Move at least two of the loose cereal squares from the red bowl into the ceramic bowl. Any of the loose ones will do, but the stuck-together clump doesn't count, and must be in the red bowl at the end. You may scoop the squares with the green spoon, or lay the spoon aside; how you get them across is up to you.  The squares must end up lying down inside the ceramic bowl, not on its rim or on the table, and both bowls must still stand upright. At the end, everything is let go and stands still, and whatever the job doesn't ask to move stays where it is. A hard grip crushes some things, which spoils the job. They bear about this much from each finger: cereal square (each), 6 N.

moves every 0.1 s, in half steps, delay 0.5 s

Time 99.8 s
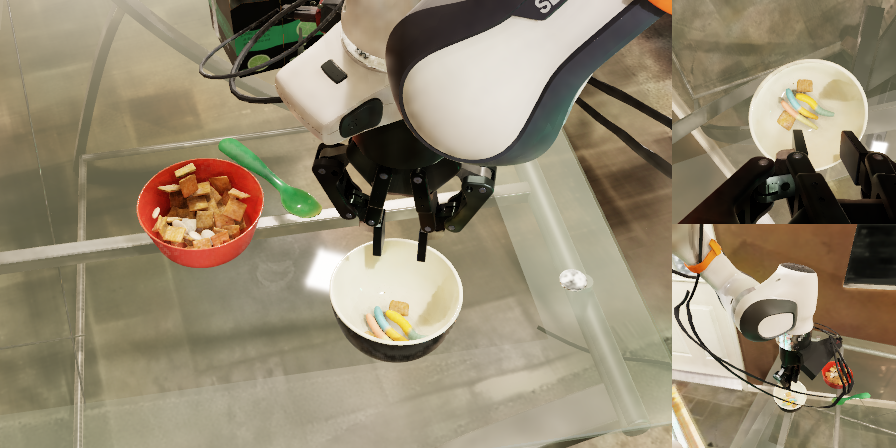C548 R511649381501600501598499480031e588510333

R494506506
R494506506
R494504506
R492502507
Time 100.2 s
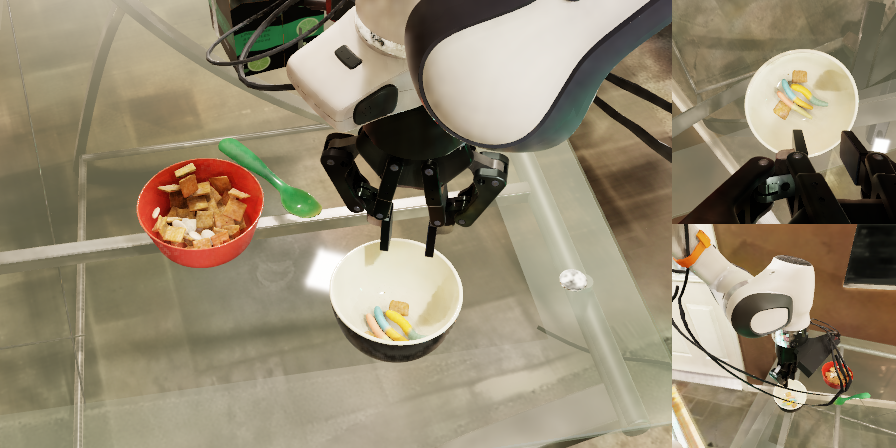C548 R512647379500600500598500480031e592510331

R492500507
R493498505
R495498504
R496498503
hold
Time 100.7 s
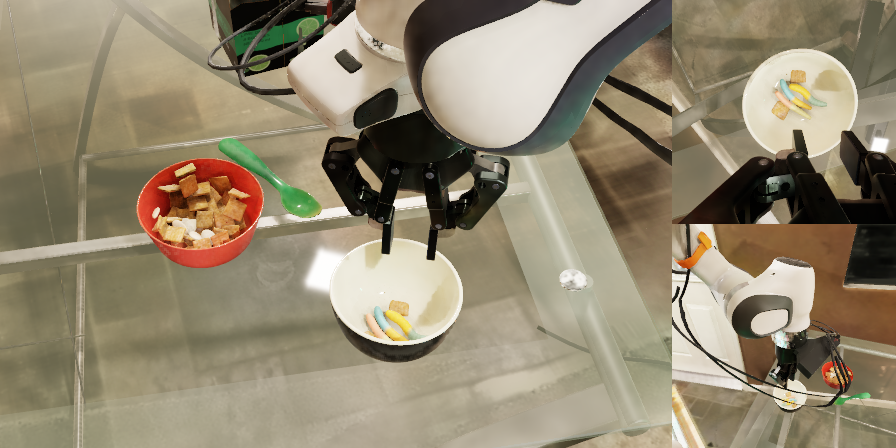C548 R513648379501600500598499480031e592510331

hold
hold
hold
hold
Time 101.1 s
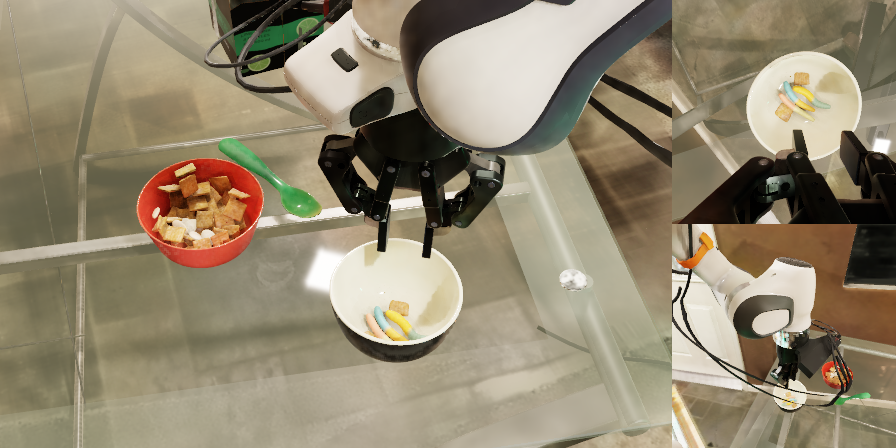C548 R512648380500600500598500480031e591510331

hold
hold
hold
hold
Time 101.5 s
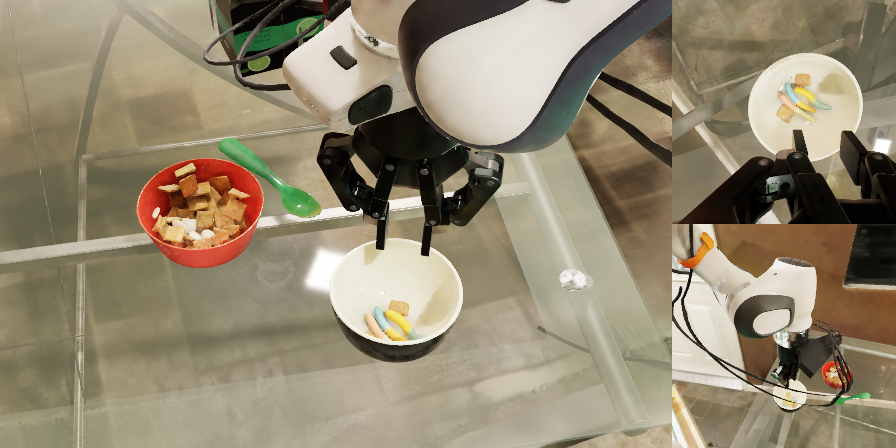C548 R512648380500600500598500479031e591510331

hold
hold
hold
hold
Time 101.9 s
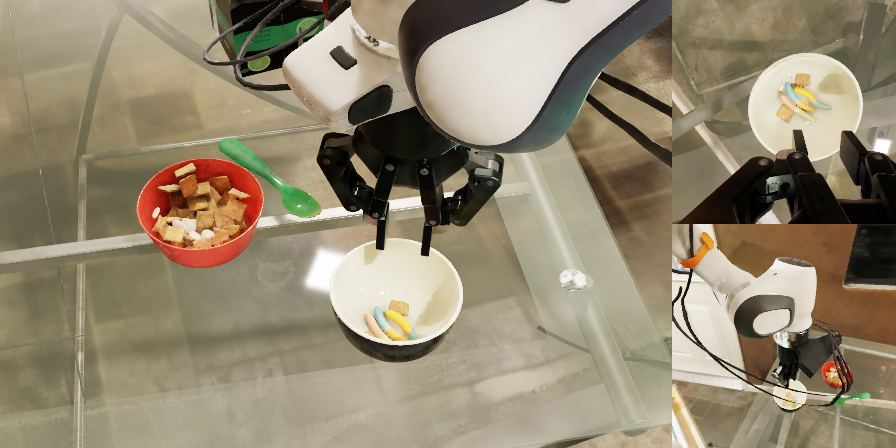C548 R512648380500600500598500479031e591510331

hold
hold
hold
hold
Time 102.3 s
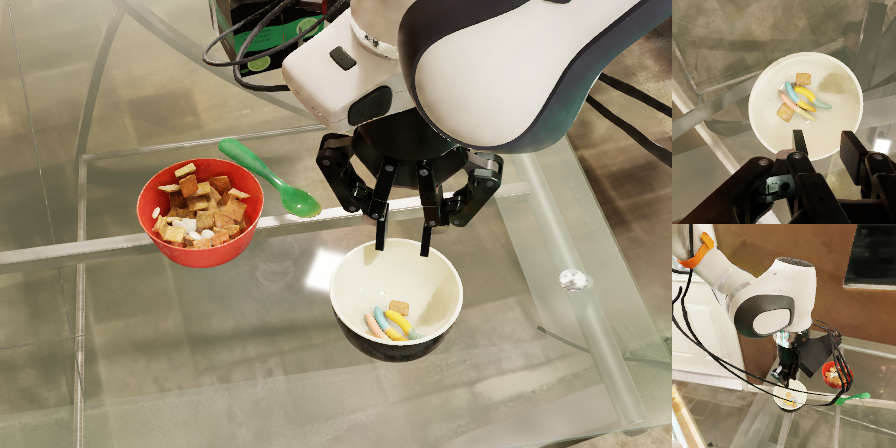C548 R511648380500600500598500480031e591510331

done
